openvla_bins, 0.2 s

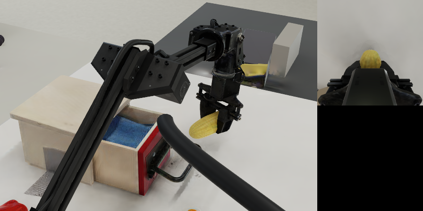R 102 27 825, -7 88 48, 64 41 -65, 31. Camera 525, 0 -84 -54

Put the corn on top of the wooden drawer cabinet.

121 119 116 129 128 127 0
